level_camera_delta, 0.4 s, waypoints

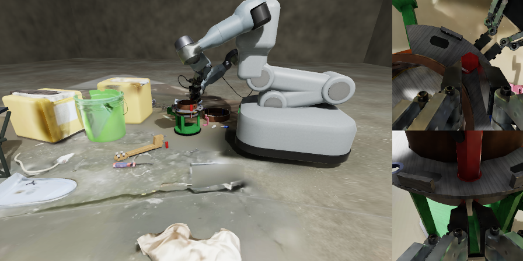R -35 453 1475, -25 44 -86, -96 -1 28, 8. L -33 378 1465, -27 86 43, 86 1 51, 16. Camera 603, 0 40 92, 100 0 0

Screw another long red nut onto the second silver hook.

R499499498500500500492 L498499498498545501495
